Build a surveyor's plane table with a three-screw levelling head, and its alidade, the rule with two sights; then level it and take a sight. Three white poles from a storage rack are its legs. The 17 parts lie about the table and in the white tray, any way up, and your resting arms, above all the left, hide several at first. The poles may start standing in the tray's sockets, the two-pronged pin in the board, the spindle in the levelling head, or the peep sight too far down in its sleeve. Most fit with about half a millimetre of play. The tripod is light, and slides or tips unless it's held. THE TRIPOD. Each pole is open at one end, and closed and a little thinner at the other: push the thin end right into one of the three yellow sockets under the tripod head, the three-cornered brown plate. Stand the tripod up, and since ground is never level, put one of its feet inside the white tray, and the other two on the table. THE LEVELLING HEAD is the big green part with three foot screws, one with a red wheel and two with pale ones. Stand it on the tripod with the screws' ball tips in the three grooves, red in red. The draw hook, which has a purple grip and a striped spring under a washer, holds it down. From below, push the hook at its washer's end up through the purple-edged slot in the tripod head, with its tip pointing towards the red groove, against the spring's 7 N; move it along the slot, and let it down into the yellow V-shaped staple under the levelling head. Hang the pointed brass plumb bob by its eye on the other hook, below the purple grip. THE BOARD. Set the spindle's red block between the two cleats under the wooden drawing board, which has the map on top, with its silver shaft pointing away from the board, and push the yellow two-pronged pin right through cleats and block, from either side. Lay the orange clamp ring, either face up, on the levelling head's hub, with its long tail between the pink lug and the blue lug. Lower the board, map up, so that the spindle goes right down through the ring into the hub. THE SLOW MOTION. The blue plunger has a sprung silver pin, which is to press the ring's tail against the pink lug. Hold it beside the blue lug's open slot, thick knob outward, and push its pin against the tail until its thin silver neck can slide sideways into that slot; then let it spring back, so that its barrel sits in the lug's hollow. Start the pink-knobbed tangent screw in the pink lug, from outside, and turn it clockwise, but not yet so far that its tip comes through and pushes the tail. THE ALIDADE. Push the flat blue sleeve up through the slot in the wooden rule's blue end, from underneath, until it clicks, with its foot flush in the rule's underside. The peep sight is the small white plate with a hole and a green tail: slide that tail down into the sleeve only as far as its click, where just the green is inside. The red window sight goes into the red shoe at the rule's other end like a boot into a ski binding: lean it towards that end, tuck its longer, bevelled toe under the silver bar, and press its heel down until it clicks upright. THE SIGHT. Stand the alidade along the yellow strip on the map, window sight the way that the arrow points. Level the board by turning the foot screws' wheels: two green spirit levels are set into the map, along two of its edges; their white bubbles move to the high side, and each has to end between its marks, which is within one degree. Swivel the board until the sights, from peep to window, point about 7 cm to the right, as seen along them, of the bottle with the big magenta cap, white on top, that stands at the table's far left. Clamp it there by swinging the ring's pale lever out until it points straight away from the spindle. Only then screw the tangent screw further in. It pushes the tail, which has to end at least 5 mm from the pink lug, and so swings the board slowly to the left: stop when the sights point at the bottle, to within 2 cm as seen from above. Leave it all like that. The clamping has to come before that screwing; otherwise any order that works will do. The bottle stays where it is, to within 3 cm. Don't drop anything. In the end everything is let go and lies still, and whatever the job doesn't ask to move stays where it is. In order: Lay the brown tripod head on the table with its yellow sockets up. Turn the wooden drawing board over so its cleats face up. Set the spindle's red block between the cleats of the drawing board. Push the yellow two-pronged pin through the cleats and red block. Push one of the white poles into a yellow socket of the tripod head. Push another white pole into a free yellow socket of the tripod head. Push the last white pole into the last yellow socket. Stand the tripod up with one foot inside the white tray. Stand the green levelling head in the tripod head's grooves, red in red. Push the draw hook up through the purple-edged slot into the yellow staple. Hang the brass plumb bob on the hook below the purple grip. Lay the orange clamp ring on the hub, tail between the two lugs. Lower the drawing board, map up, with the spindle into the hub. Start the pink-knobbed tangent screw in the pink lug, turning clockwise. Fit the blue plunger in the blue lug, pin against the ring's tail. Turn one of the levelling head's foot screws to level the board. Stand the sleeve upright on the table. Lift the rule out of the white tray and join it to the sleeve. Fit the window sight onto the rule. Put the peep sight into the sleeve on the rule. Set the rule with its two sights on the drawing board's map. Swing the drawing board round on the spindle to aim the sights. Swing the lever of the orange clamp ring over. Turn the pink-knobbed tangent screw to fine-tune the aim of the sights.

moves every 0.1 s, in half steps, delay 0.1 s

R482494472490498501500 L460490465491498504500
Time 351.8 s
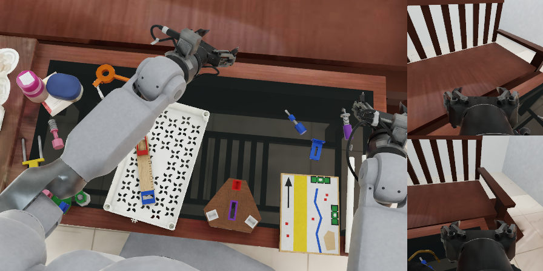C573 R606752351527557578595496470088e568705204 L513755393547560564582496443088e417706276

R464486441480496503500 L420480430482496509500
R458474434480494503500 L401468420480496509500
R460474434479490497500 L404468417483500513500e342396551
R451476436479488499500 L410470414483500515500
R450478434480490501500e599398491 L411474409481500513500
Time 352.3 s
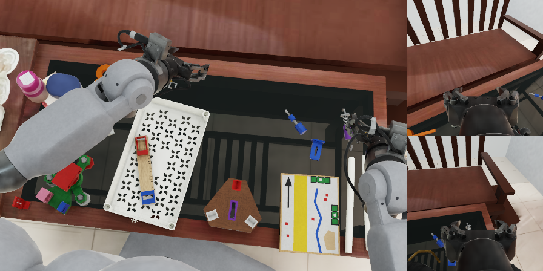C573 R597749335522571567596495474088e589690197 L492751376539574554585493448088e392692279

R456476435480490501500e582400499 L411472411480498511500e404398510
R454476435480490501500 L406472415481498513500e412394504
R456476435480490503500 L408472414481498513500
R452478434479490505500e550412510 L406472415481496513500
R460476434480492501500e543412514 L406472417481496513500e436352506
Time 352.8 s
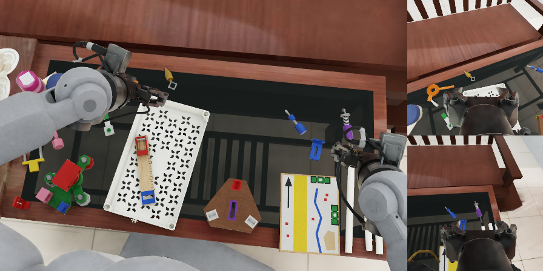C573 R585745317514584552598494482088e607668196 L467744354529587539588492453088e369664280

R459476436480490501500 L406472417481496513500e445314520
R456478433481490505500 L400474416481498515500
R460478434481492505500 L403476411479498514500
R461480436480492503500e521426517 L399476412479498516500
R464480441482490503500 L395478411480498518500
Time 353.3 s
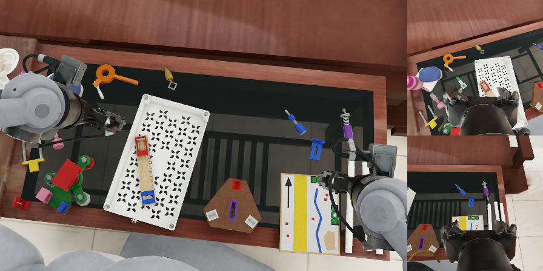C573 R574740299507593535599496490088e615648199 L444737333519595524591492459088e362617285

R471482450486492503500 L394480410480496518500
R476486457488494503500 L400476416480494518500
R477490460488494503500 L420480432483494515500
R481490466490496502500 L437482446488496509500
R482490470490496502500 L449486453489496507500
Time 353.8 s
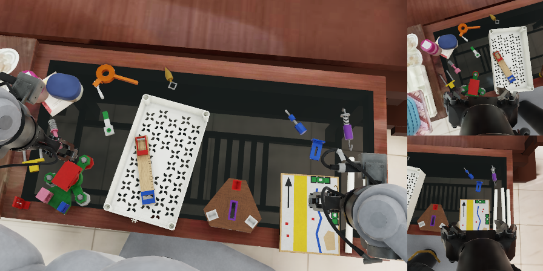C573 R567737286502597523600499496088e618636202 L421732313505600508593498463088e374581284

R484492469490496502500e502464514 L453488461492496508500
R492494486 L476492477495498503500
R497498497 L494496493
L499500502
L499500502
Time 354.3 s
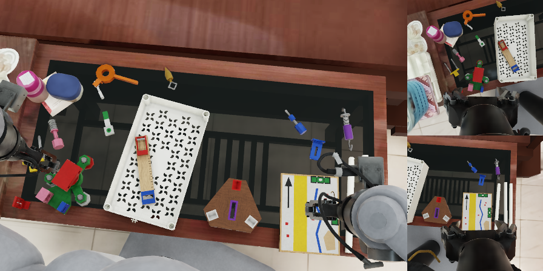C573 R565735282501598518600500498088e618630204 L414730306502600502594499465088e378575282

hold
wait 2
L529510507500530502460
L557522512500558502460
L574526508500566500470
L571526502500566500489e503552559
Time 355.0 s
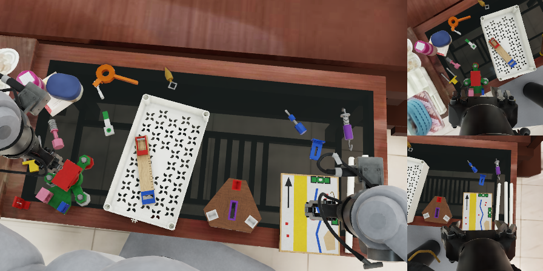C573 R564735282500598518600500498088e618630204 L420733308500600503580501440053e376581286

L570526499500564500500e519544565
L564528492498566500500
L565528489498566500500
L563528490499566502500e567520582
L565528487498566500500e607494596
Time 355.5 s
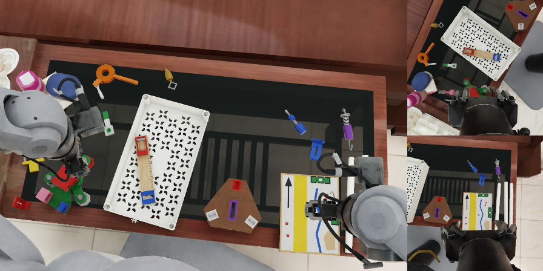C573 R564735282500598518600500498088e618630204 L437739308501600503530503405047e381593302

L559530487499568502500
L554530484497566505500
L556528486497566503500e648492569
L559528487499568502500e660490558
L550528487501570504500
